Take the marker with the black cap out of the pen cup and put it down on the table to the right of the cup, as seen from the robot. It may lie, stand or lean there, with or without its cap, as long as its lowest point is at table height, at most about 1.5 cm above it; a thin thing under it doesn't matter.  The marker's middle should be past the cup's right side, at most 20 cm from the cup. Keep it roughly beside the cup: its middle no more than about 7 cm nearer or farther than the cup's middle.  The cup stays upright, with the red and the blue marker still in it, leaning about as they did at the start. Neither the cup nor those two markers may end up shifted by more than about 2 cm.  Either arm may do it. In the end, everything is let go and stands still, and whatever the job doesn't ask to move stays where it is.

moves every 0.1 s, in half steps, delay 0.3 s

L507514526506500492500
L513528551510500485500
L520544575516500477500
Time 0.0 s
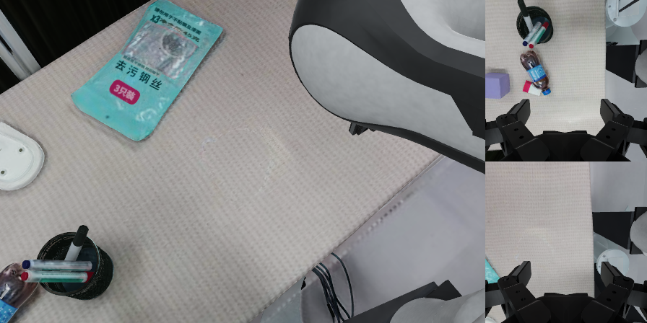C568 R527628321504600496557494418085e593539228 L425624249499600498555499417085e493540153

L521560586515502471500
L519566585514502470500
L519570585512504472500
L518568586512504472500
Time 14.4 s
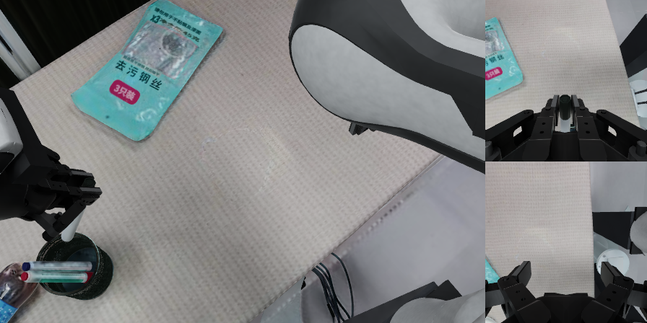C568 R527628321504600496557494418085e593539228 L457639297539589523549502413015e471531182

L586518502503536538490
L587538497506536538490
L580552492506538538490
L562572486504538537490
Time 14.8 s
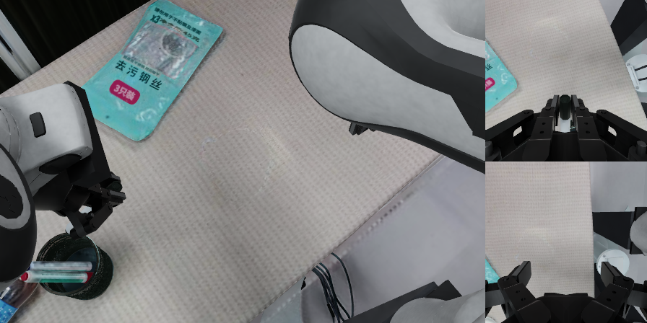C568 R527628321504600496557494418085e593539228 L466640298527595516532507405015e474531182

L550584486503538538490
L532598489503538535490
L522606492503538535490
L512612494501538534490
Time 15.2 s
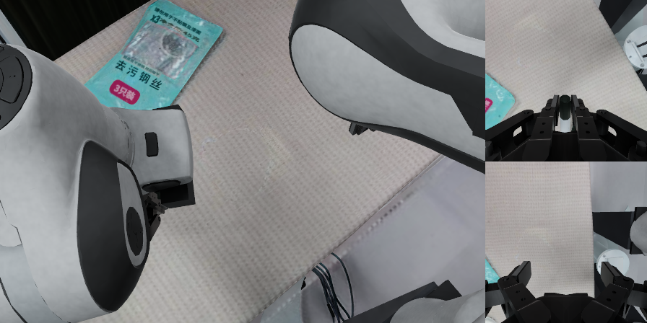C568 R527628321504600496557494418085e593539228 L477648295507599513506512401015e477532184

L504614495501538534490
L497614498501538531490
L495614496500538528490
L494612495500538526490
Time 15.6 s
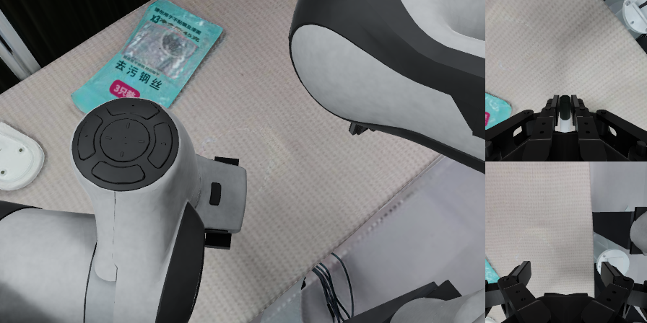C568 R527628321504600496557494418085e593539228 L477660293490599513486511402015e477532190

L498606496498534522490
L507584498498526512490
L511570506497524510490
L508558512498524512490
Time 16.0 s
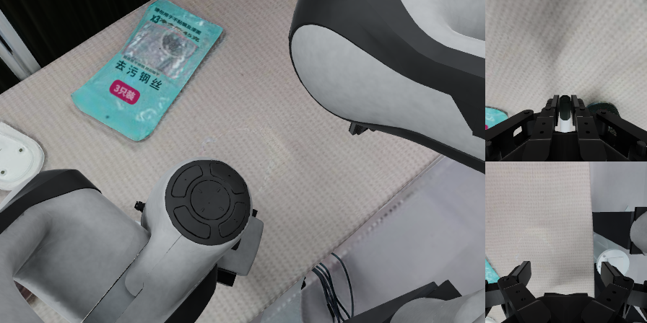C568 R527628321504600496557494418085e593539228 L473675290472595516465506407015e474534202

L503554512498522512490
L505548509498516509490
L509546507498510503490
L512542507
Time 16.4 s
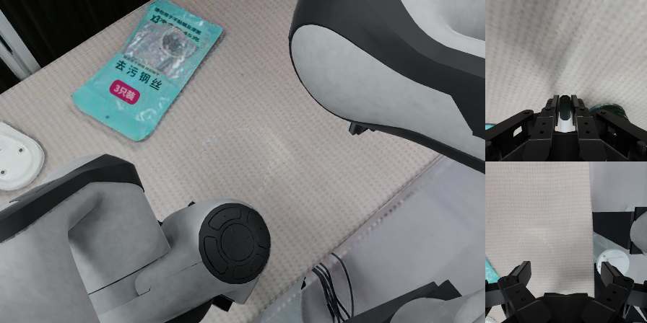C568 R527628321504600496557494418085e593539228 L471683290465591520452501412015e470536211

L511540506
L511538506
L512534504
L512534504
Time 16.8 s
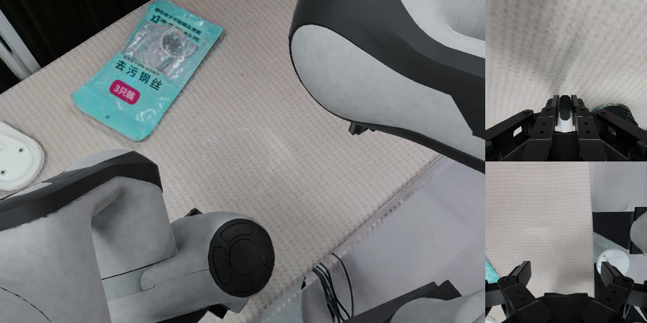C568 R527628321504600496557494418085e593539228 L471686290464591521449500414015e469538214

L513536503
L515532504
L516528505
L516524505
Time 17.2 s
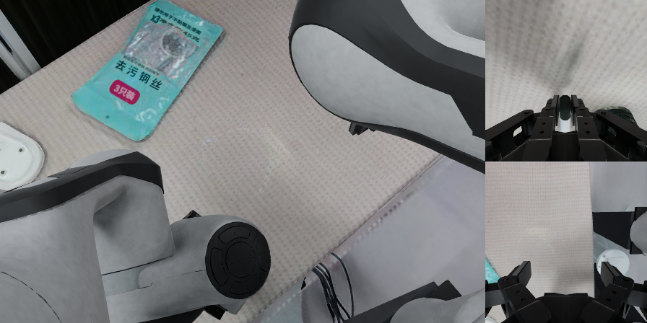C568 R527628321504600496557494418085e593539228 L470688290463591521449500414015e468539217

L516522505
L516520505
L516520505
L515518504
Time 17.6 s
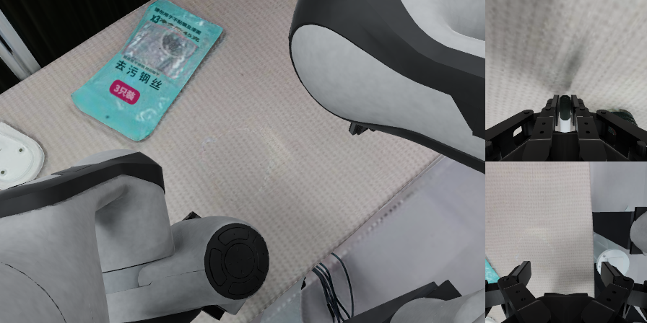C568 R527628321504600496557494418085e593539228 L470690290464591521449500414015e467540218

L510516503
L506510502
hold
hold
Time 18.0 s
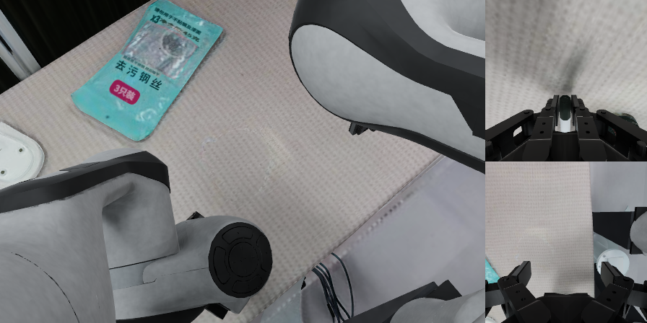C568 R527628321504600496557494418085e593539228 L471692290464591521449500414015e467540220

L500494500
L500496497
L500496497
L500496497
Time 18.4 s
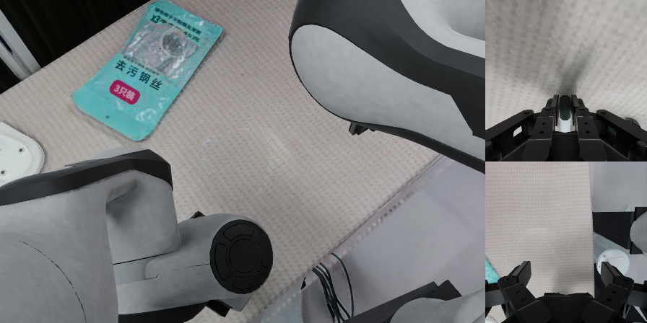C568 R527628321504600496557494418085e593539228 L472693290465591520449500414015e467541221

L500496497
L500496497
L500496497
L500496497
L500496497
L500496497
L498496496
L498496496
L498496496
L498496496
L498496496
L497496495
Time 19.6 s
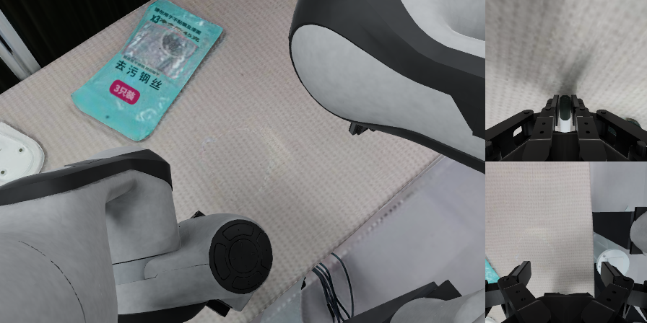C568 R527628321504600496557494418085e593539228 L472692291465592521449500414015e467541221

L497496495
L497496498
hold
hold
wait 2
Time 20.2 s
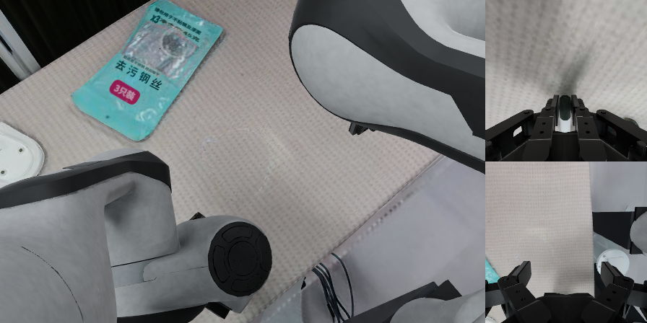C568 R527628321504600496557494418085e593539228 L472692290465591521449500414015e467541221

hold
L500502500499500502520
L500502500499500502520
L500502500499500502520
L500502500499500502513
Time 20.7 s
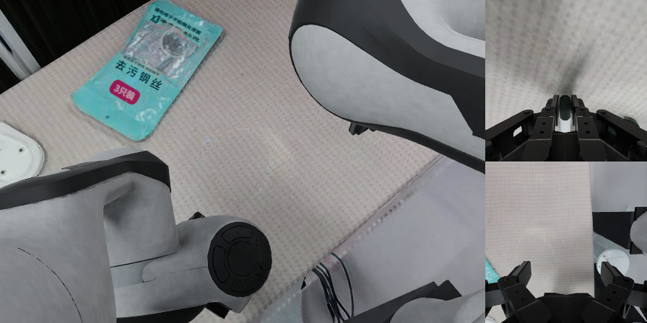C568 R527628321504600496557494418085e593539228 L472692290465591521449500414015e467541220

hold
hold
hold
hold
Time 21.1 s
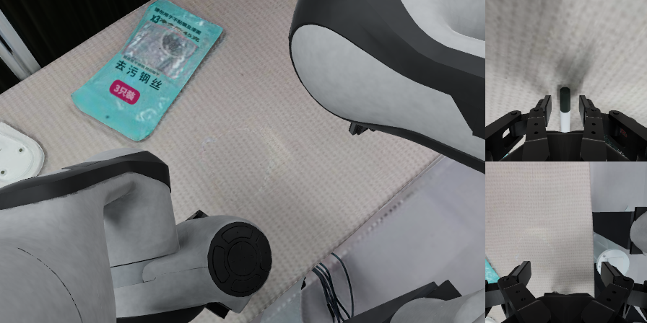C568 R527628321504600496557494418085e593539228 L472692290465591521449500414035e467541220

hold
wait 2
L506480499500500500507
L511460496500500500507
L516418492500500500523
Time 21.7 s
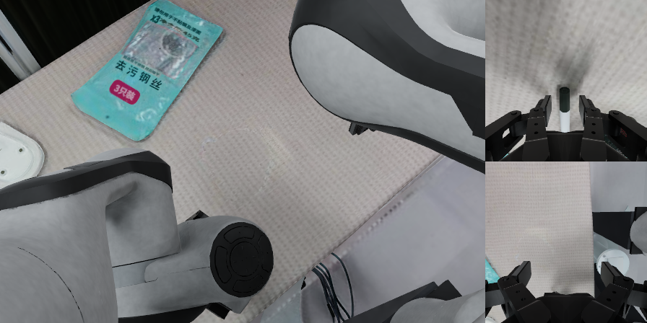C568 R527628321504600496557494418085e593539228 L472692290465591521449500414035e468540220

L518382487503500500517
L514350483506500502536
L507332478508500506525
L502340476508500506527
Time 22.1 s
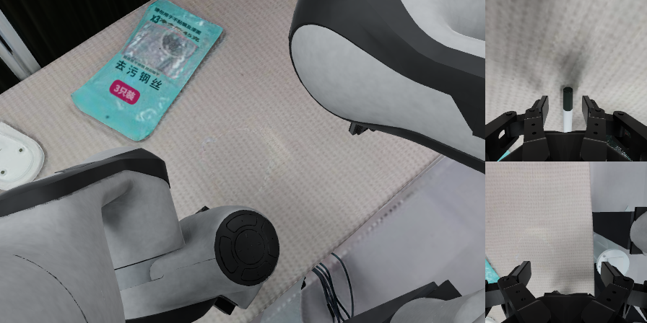C568 R527628321504600496557494418085e593539228 L475686290467593517450498414053e471538213

L502354476508502506515
L502402481508502503507
L501446486506500502500
L499482489
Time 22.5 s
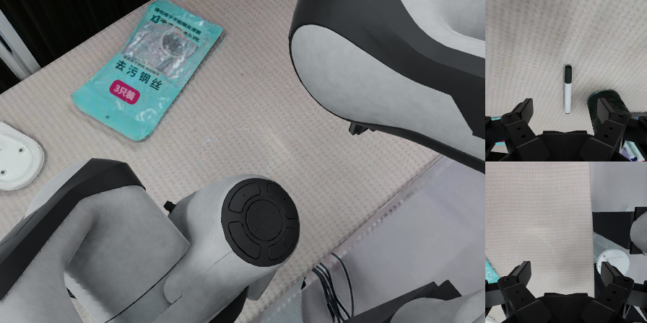C568 R527628321504600496557494418085e593539228 L477661289465592519449498414085e478532191

L499500492
L502504494
L504502498
L504500501
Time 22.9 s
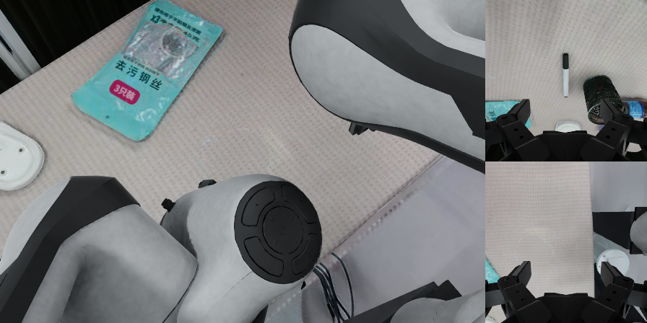C568 R527628321504600496557494418085e593539228 L476657287463591520449499414085e481532181

L506500502
L504500501
hold
hold
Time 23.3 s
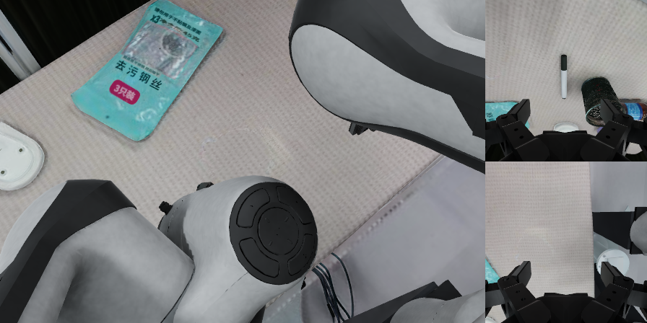C568 R527628321504600496557494418085e593539228 L476657287464591520450499413085e480532181

hold
hold
hold
hold
hold
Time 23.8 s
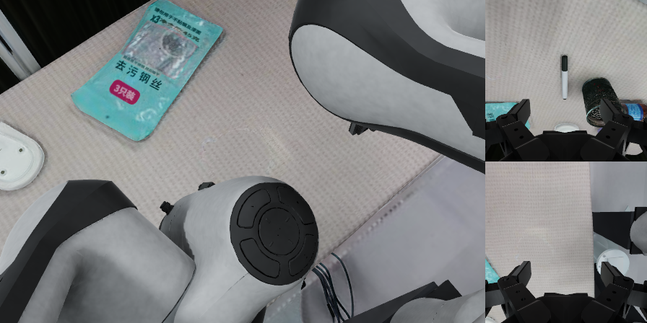C568 R527628321504600496557494418085e593539228 L477657287464591520450499414085e480532181

hold
hold
hold
hold
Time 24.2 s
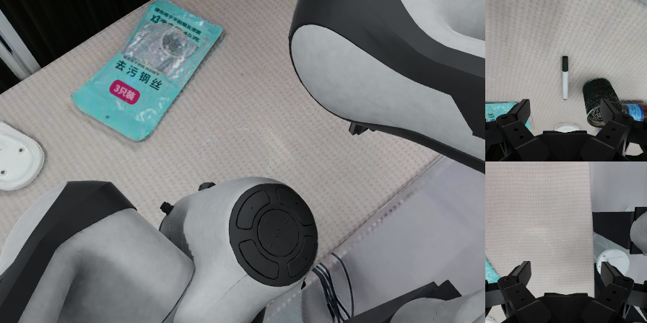C568 R527628321504600496557494418085e593539228 L477657287464591520450500414085e480532181

hold
hold
hold
hold
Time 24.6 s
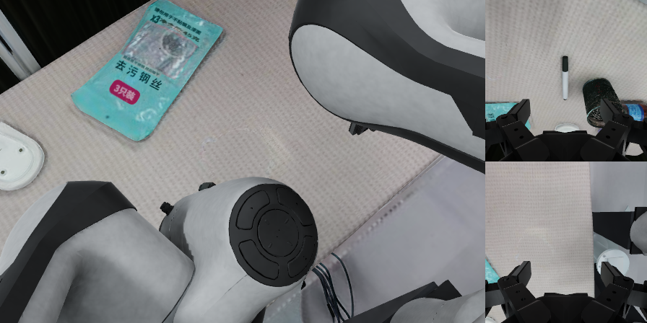C568 R527628321504600496557494418085e593539228 L477657287464591520450500414085e480532181

hold
hold
hold
hold
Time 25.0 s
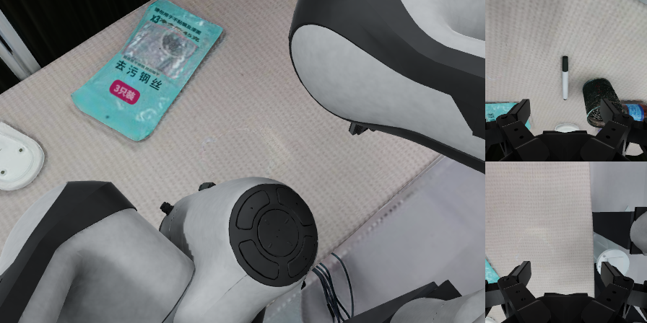C568 R527628321504600496557494418085e593539228 L477657287464591520450500414085e480532181

done
